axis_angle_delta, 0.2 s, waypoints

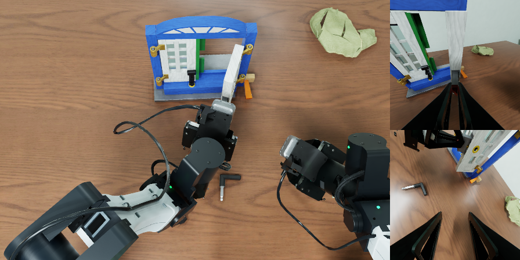R 265 -160 119, 59 47 -66, 79 -50 35, 45. L 352 -16 137, 90 -32 -29, -34 -94 -1, 10. Camera 34 36 901, 34 0 -94, 0 -100 0

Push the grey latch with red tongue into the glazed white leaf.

right position: 0.0 0.0 0.0; rotation: -0.69 -0.14 -0.71 0.1; gripper: 4.6
left position: -0.3 -0.1 0.0; rotation: -0.20 0.49 0.85 3.0; gripper: 0.0
